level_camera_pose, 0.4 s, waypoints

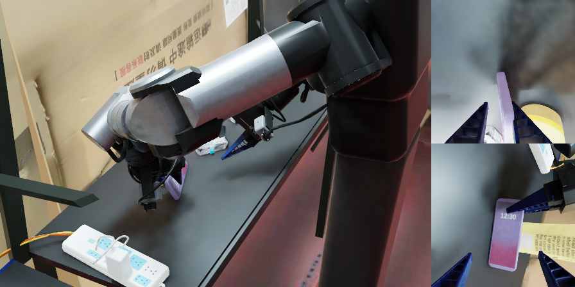R -7 818 1106, -69 64 -35, -66 -75 -8, 75. L -101 881 1054, 35 89 29, -94 32 12, 27. Camera 919, 0 59 81, 100 0 0
R498705527431564465434425492075 L475720514535589529406532512027

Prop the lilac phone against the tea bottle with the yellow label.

R498705527431564465434425492076 L474717512535589529406533512028
